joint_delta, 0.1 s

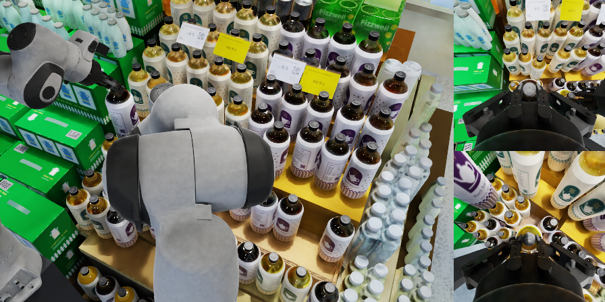R joints 16 15 21 -129 -14 163 -35, 491 74 154, 26 21 -94, 61 -79 -1, 28. L joints -3 -25 0 -156 -2 167 -44, 505 272 312, 58 -4 -81, -6 -100 1, 29. Camera -91 -405 996, 58 30 -76, 46 -89 1

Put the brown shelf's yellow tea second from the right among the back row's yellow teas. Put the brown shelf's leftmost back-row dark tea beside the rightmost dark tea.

R535568467564455502537472 L501500499500501500500472
